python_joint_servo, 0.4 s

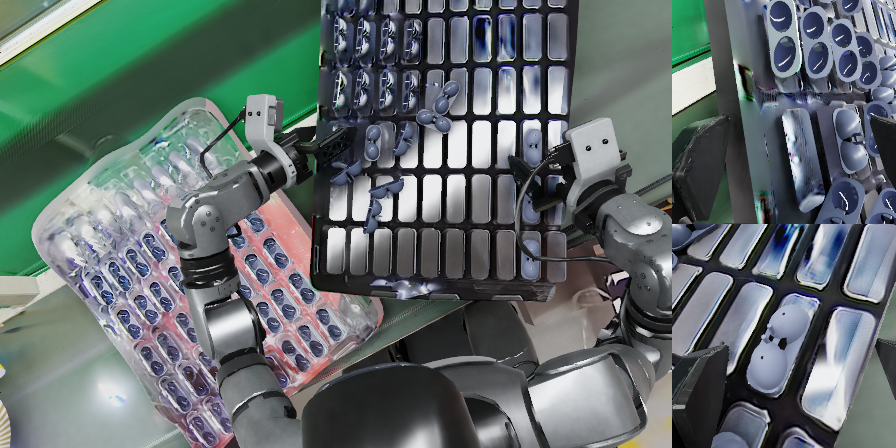R joints -5 -26 -46 -45 56 92 3, 256 -239 147, 79 16 -59, 8 -98 -16, 80. L joints -63 31 -12 24 -73 75 0, 374 13 156, 37 -75 -54, -44 -66 61, 80. Camera 137 -50 864, 16 13 -98, -31 -94 -18
right.servo_j([-0.093, -0.458, -0.803, -0.790, 0.984, 1.601, 0.059])
right.gripper.move(0.080)
left.servo_j([-1.094, 0.538, -0.202, 0.412, -1.282, 1.304, -0.007])
left.gripper.move(0.080)

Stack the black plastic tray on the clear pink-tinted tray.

right.servo_j([-0.173, -0.452, -0.709, -0.738, 1.114, 1.603, -0.088])
left.servo_j([-1.072, 0.636, -0.238, 0.403, -1.377, 1.278, -0.032])
